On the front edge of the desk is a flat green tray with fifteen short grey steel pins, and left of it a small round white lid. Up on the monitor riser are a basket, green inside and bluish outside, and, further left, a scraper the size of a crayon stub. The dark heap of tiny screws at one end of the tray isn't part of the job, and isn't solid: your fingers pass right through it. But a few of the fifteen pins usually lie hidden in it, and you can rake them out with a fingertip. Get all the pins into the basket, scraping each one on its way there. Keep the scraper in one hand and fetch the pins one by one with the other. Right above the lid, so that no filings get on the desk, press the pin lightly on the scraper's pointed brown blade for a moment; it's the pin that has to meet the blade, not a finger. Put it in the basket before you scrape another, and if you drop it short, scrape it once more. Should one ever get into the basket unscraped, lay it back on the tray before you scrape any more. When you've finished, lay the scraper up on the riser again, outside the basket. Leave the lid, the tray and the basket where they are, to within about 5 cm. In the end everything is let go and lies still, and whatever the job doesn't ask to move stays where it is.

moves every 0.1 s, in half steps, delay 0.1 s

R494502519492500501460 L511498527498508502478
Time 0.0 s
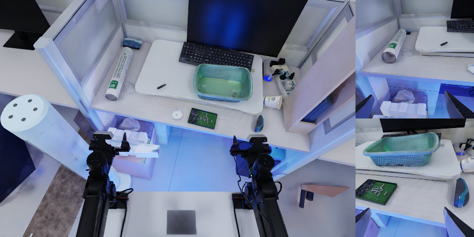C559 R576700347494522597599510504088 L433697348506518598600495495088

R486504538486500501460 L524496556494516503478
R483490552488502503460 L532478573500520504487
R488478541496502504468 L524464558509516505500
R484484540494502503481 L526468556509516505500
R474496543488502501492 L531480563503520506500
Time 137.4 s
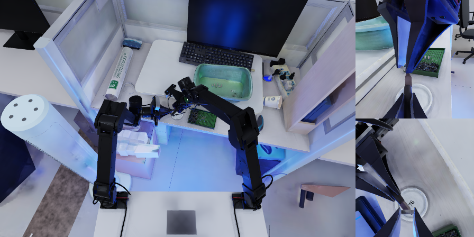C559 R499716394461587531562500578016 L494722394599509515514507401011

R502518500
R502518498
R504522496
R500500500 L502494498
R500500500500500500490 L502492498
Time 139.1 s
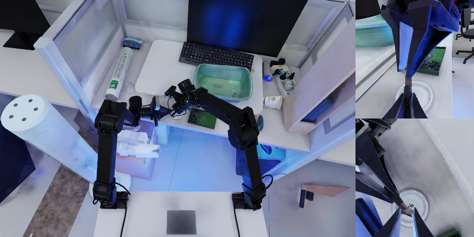C559 R500717394461586533563499577016 L494723394598509515515506401011

R559404506506534503490 L502494500
R567404527511538507490 L502496500
R580428540509542505490
R583436548507542507490
R575452549505538506490
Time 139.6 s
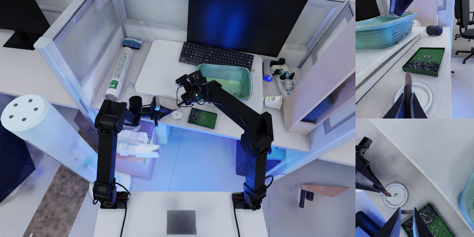C559 R514697399469581549583497556016 L494723393599509515514506401011

R569464545505534506490
R560476538502530504490
R558486538500528502490
R561494544500530502490
R561508542498528500490
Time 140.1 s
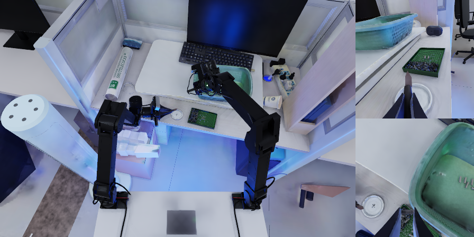C559 R529690409479579558594499535016 L494722393599509515514507401011

R565520542496528500490
R565524542494528501490
R565526542494528501490
R566532537494528499490
R566536535494526499490
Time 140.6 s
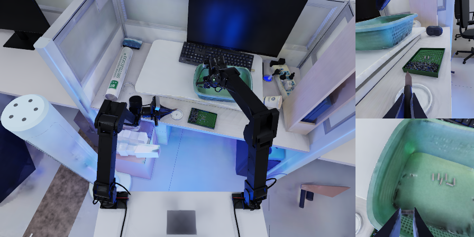C559 R543695419492581558599500513016 L494722393599509515514507401011

R566538535494526501490
R545526524496518500490
R542528520494516499490
R548536521494518499490
R554548521492520499490
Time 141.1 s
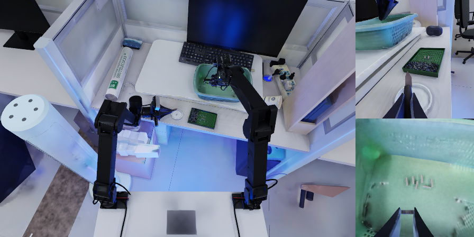C559 R554703425500584555600501498016 L494722393599509515514507401011

R548536515494516499490
R537526512496512498490
R531524511496510498490
R527528507496508498490
R526526503496508498490
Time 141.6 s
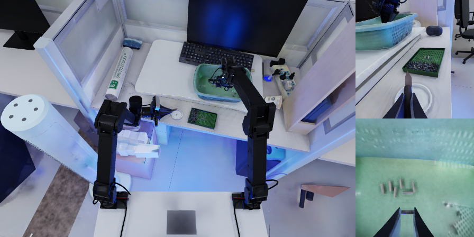C559 R563710427506586550599500489016 L494722393599509515514507401011

R527520505496508498490
R521518506496506498490
R516516502
R516514502498504500490
R519514504498506500490
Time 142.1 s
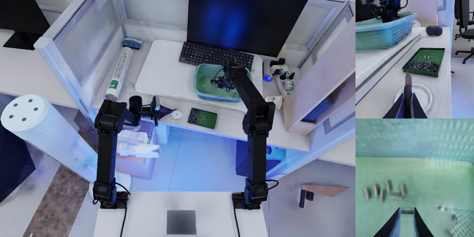C559 R566713428508587548599499485016 L494722393599509515514507401011

R517518504498506500490
R510512503
R506506501
R506504501
R506504501
R506504501
R506504501
R506504501
R506504501
R504502502
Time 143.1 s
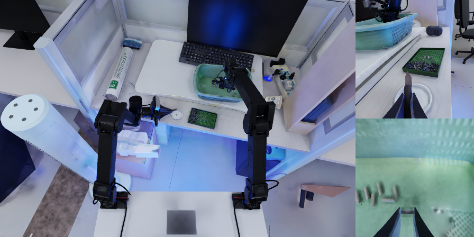C559 R568715428509588547598499483016 L494722393599509515514507401011

hold
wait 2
R500500500500500498514
R500498500500500498510
R485458487512500501508
R469420475526500503500
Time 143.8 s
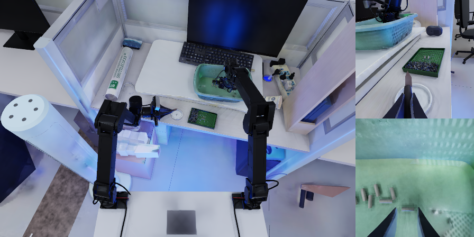C559 R569715427510588547598498482025 L494722393599509515514507401011

R458394460537498504500
R451392453539498506500
R458426444531498505500
R464446445525498506500
R469458449521496504500
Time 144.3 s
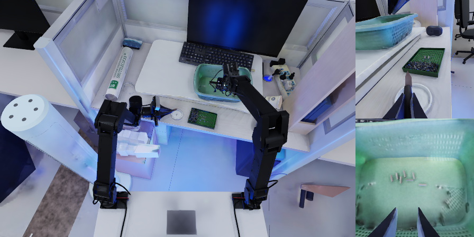C559 R559696414506574566599505485025 L494722393599509515514507401011

R468468445519494504500
R466476439519494504500
R464482441519494504500
R465504449514494503500
R465526455510494501500
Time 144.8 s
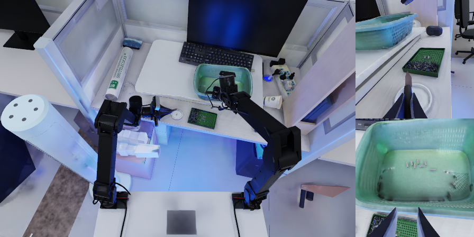C559 R551693400501566575599509491025 L494722393599509515514507401011

R468536459506494499500
R469544469504494500500
R472550479502494498500
R472558483498496496500
R474564487495496494500
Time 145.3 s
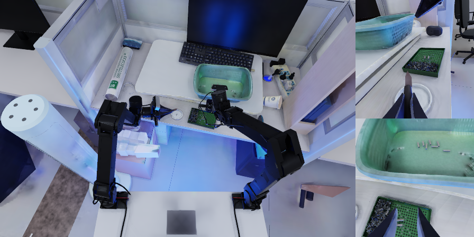C559 R544706392499567575600506496025 L494722393599509515514507401011

R477566488495496494500
R479562490495496494500
R483538496
R488530497498498496500
R490530497
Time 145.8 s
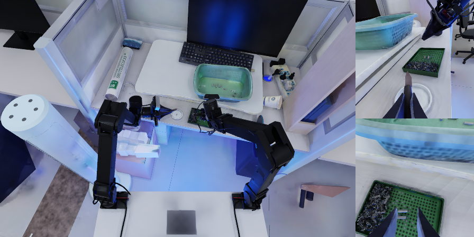C559 R540718390499570572600502499025 L494722393599509515514507401011

R489534493496498496500
R489528495498498496500
R492520497498498498500
R494516499
R494516499498498498500
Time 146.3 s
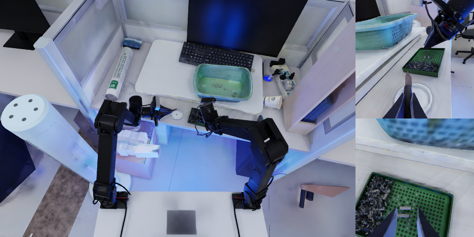C559 R539724389500572570600500500025 L494722393599509515514507401011

R494518497
R494516497
R494512499500498498500
R496508498
R498504498
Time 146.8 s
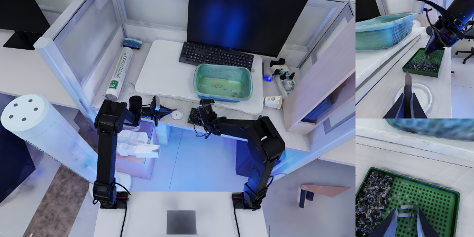C559 R537727388500573569600499501025 L494722393599509515514507401011

hold
hold
R498506502
R498512504498500498500
R498514504
R501514506498500498500
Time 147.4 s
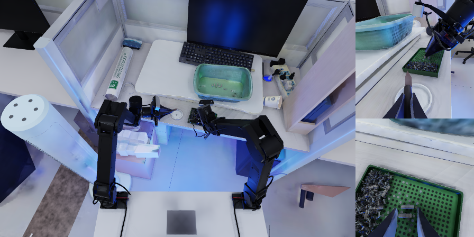C559 R537729388500573568600498501025 L494722393599509515514507401011

R501514506498500496500
R499514508498500498500
R501510506
R500500500
R500500500
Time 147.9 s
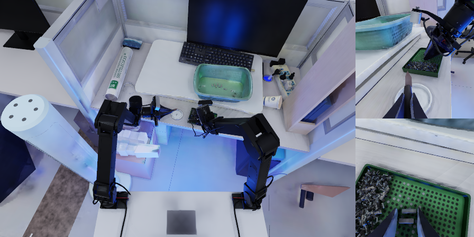C559 R537731389501574567600498501025 L494722393599509515514507401011

hold
hold
R502500502
R503500506500502500500
R500500504
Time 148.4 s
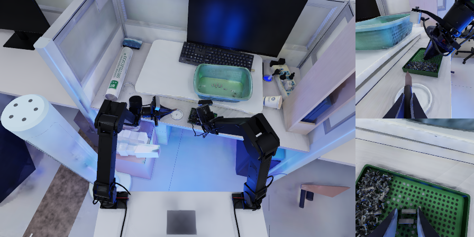C559 R537731390501574567600498501025 L494722393599509515514507401011

hold
hold
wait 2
R502500500500500500475
R502502500500500500475
R500502500500500500485
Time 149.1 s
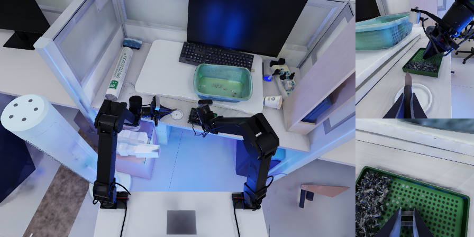C559 R537731390502574567600497501016 L494722393599509515514507401011

R500500500500500500485
R500500500500500500485
R499482492
R499462486498498498490
R481450488494484501490
R461450492492470503490
R447460491488460503490
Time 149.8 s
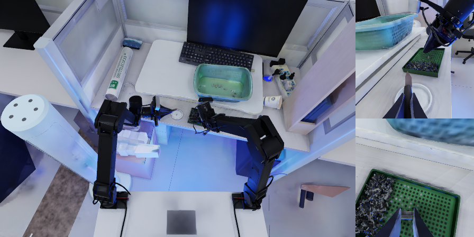C559 R535724389497576565600498507016 L494722393599509515514507401011

R445468492486456503490
R445474492486456501490
R445478490486456499490
R445482490488456497490
R444486486487454495490
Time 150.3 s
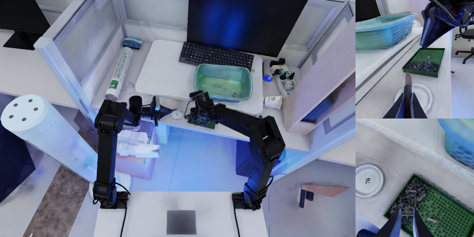C559 R523717389478581554593501537016 L494722393599509515514507401011

R440486486489454495490
R440486488489454495490
R439486490491454495490
R443488492493458495490
R459492492494470497490
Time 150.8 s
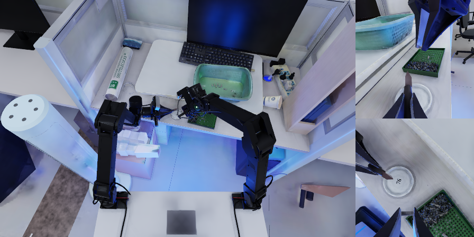C559 R510713389466585540576500565016 L494722393599509515514507401011

R468498497496478498490
R470502505498482500490
R471502507498484500490
R472502505498486500490
R478500502498488502490
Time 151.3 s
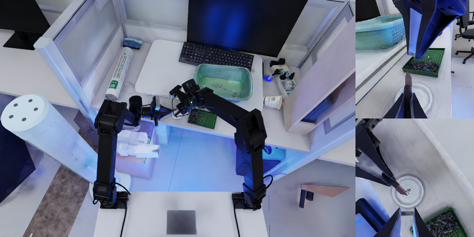C559 R504714392464587535568499573016 L494722393599509515514507401011

R480500500498488502490
R480498500498488502490
R478498500498490502490
R480500498498490502490
R485500495498492502490
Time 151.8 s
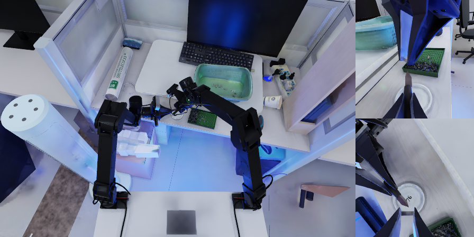C559 R501714394463587533564499577016 L494722393599509515514507401011

R489498495498494502490
R491496495
R491496493
R493498493
R493498493
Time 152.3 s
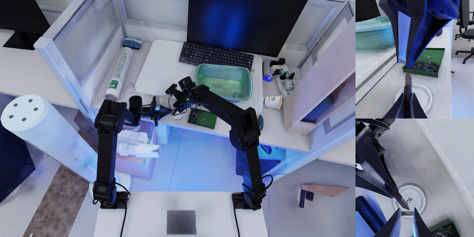C559 R501714394463587533564499577016 L494722393599509515514507401011

R493498493
R493498493
R493498493
R493498493
R493498495
R496498496
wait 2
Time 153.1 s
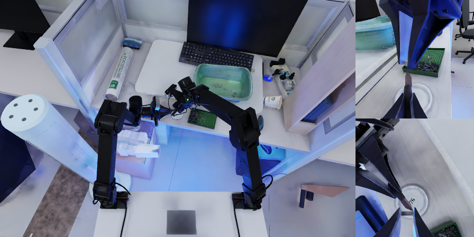C559 R500714393461587531562500578016 L494722393599509515514507401011

hold
R496502502
R494506505
R491510507
R492514505
R496514502
R498514502
R500512502
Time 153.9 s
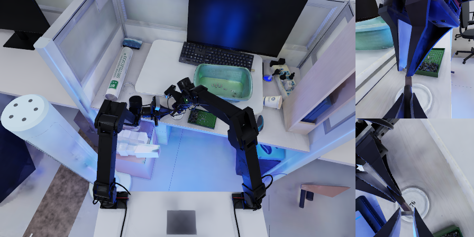C559 R499717394461587531562500578016 L494722393599509515514507401011

R500512502
R502518500
R502520498
R500500500500500500490 L502494498
R500500500 L502492496504504498491
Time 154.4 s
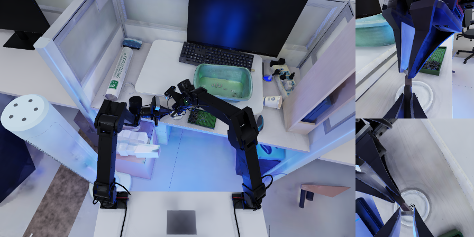C559 R499718394460586532562499578016 L494723394598510516516505401011

L502492496504504498491
R500504500 L502496496
R502506500 L504496496
R502506498 L504496496
R502506498 L503498494
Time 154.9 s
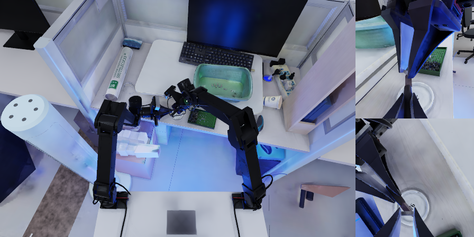C559 R499718394460586532562499578016 L494723394598509516516506401011

R502510498 L503498494
R502514498 L504496496
R502514498 L504496496
R502512496 L503496494
R504510496 L503496494
R504510496 L503494494
R521470494502512502490 L503494494502506498491
R537430492506524503490 L503496494
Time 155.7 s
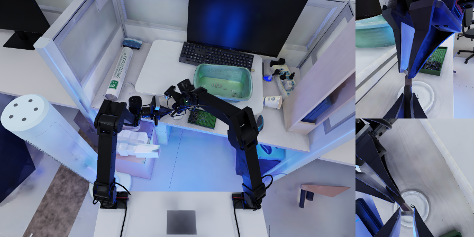C559 R499717394460585533563499578016 L494722394598509515515506401011

R557406510511536507490
R568402531515542511490 L498504502
R579422546513544509490 L498504502
R582434554513546509490 L498504502
R574450553511542507490 L498504502
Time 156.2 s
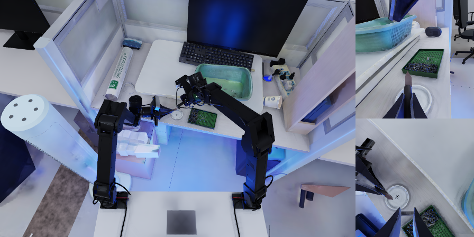C559 R513698399467580551582498557016 L494721393599508514513508401011

R568456551509538507490 L498504502
R557464546509532505490 L498504502
R559478544504530504490 L498504502
R565490548502532504490 L498504502
R565498548502530502490
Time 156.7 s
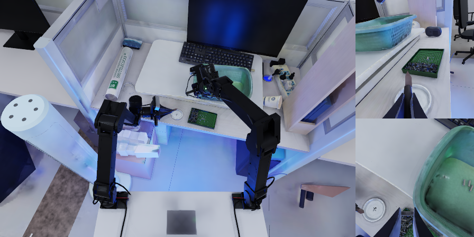C559 R527691409477576561593500536016 L494722393599508514513507401011

R567512547500532500490
R565514546500532500490
R567518547498532502490
R543510532500522502490
R547516529500520500490
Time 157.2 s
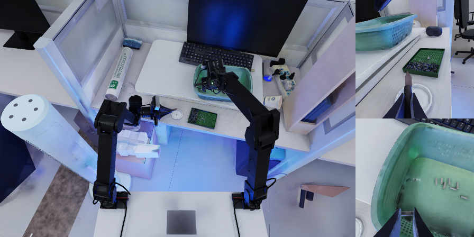C559 R541695419490577563599501515016 L494722393599508514514507401011

R554522535500524500490
R563528544498528500490
R550516533500522498490
R547522525498518498490
R551534525496520498490
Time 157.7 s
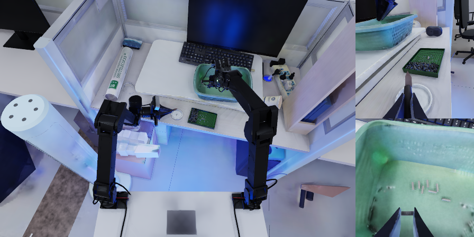C559 R551700425499578563600500501016 L494722394599508514514507401011

R555544527496522498490
R548532521496518498490
R538522518498514498490
R534518515500512498490
R531524511498512498490
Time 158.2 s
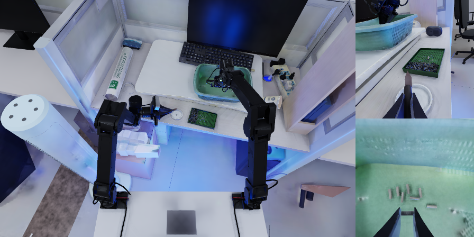C559 R560709429505581559600500491016 L494722394599508514514507401011

R527520511498512498490
R527514511500510498490
R523510508500508498490
R521508508500508498490
R519510508500508498490
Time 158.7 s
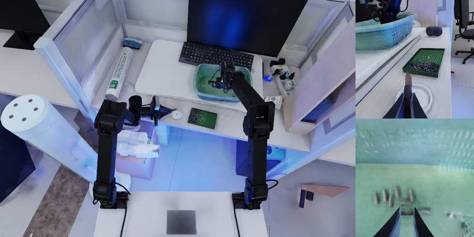C559 R563713430508582557599500487016 L494722394599508514514507401011

R521510506500508498490
R521510506500508498490
R517504506502506498490
R513500505502506498490
R509498505
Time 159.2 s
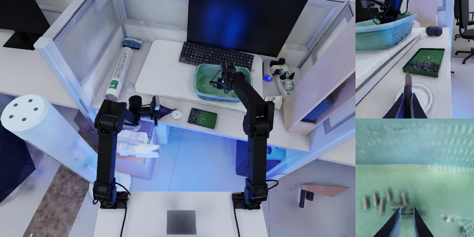C559 R565715431509583555599500484016 L494722394599508514514507401011

R509498505
R509498505
R508498503
R508498503
R508498503
R508498503
R508498503
R508498503
R508498503
R508498503
R508498503
R508498503
R508498503
R506498503
R504498504
hold
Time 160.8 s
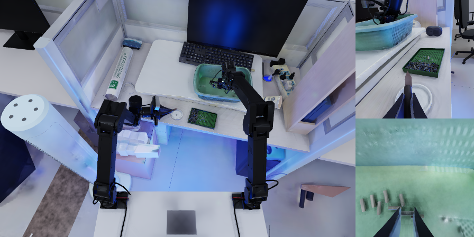C559 R566715431511582556598499483016 L494722394599508514514507401011

hold
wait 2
R500498500500500500514
R500496500500500500510
R488458483510498501508
R474422466519498504500
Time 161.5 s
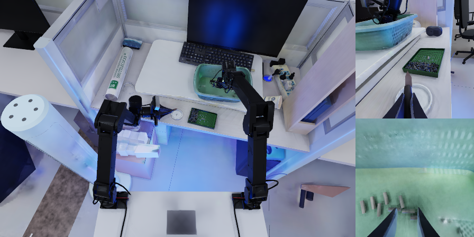C559 R567714430511582556598499482025 L494722394599508514514507401011

R465396449525498508500
R452396441527496509500
R459430436519494508500
R465452437515494507500
R470464441513494505500
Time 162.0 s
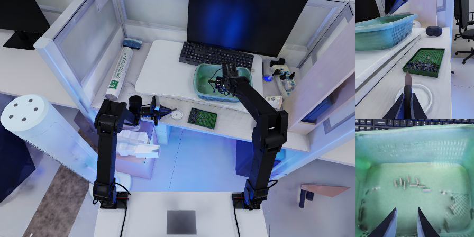C559 R558695416505572569599507486025 L494722394599508514514507401011

R467474437513494505500
R463482433511492505500
R465486435509492505500
R468508441506492503500
R466528447502492502500
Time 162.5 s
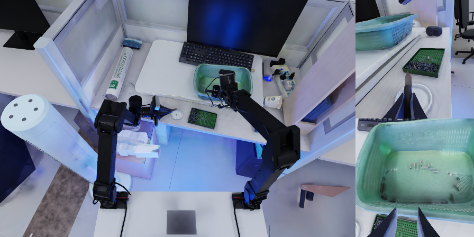C559 R551692401498567574599511492025 L494722394599508514514507401011

R467542451498492500500
R470548461496492498500
R475556468494494499500
R475562472492494497500
R475568476489494495500
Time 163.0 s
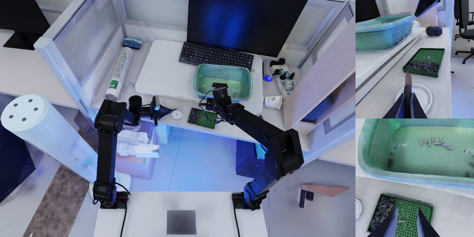C559 R544705392495571570600509498025 L494722394599508514514507401011

R476572478489494493500
R478568480489496495500
R484544486494496497500
R489536489494498497500
R489534491494498497500
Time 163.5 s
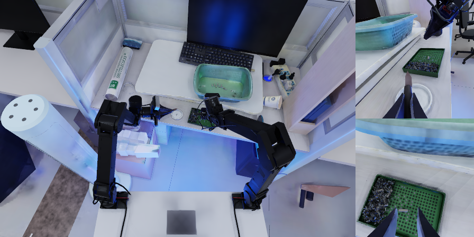C559 R540717388496576565600505500025 L494722394599508514514507401011

R489538489494496497500
R491530491496496496500
R493524491496496496500
R493520491496498496500
R495520492
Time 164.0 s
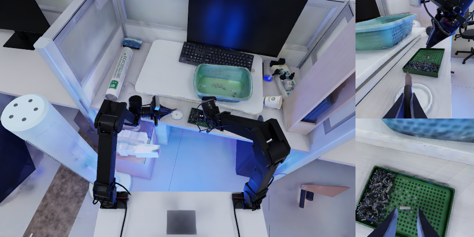C559 R538724386496579562600503502025 L494722394599508514514507401011

R495520492496498496500
R495520492
R495518492496498498500
R497510494
R499506494
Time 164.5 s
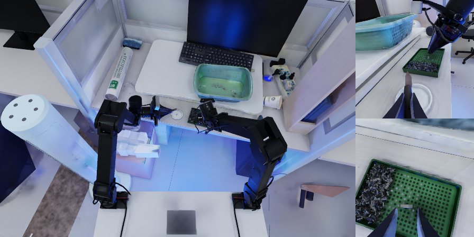C559 R537727386497580560600502503025 L494722394599508514514507401011

R497504494
R497504494
R497504494
R500504496
R500506496
R500504496
R500504496
R500504496
R500504496
R500504496
R500504496
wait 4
R498506502
R498510504498500498500
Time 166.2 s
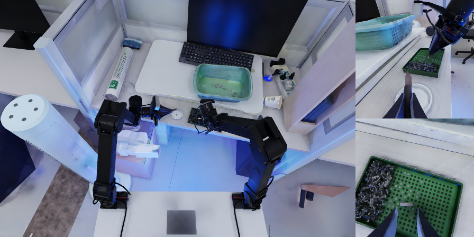C559 R537728385497580560600502503025 L494722394599508514514507401011

R498514504
R499512506498500498500
R499512508498500498500
R499512508498500498500
R499510508
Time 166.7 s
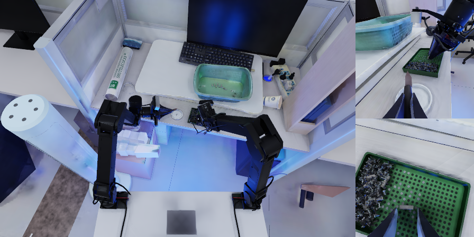C559 R537731386498582557600501503025 L494722394599508514514507401011

R501510506498500498500
R500500500500500500500
R500500500
hold
hold
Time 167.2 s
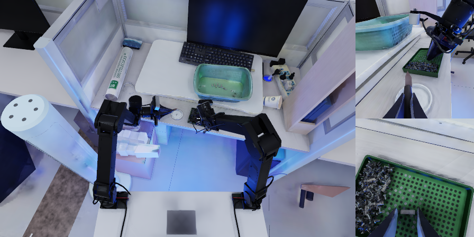C559 R536731387498581558600500503025 L494722394599508514514507401011

R502502500500500500475
R502502500500500500475
R502502500500500500485
R502502500498500500485
R502502500498500500485
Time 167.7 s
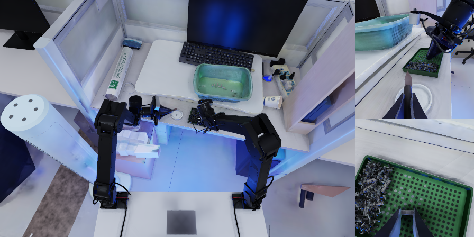C559 R536731387498581558600500502016 L494722394599508514514507401011

R503482494498500498490
R503462488496500496490
R483446490496486500490
R459442494496470502490
R445454496494460503490
R443462498492458499490
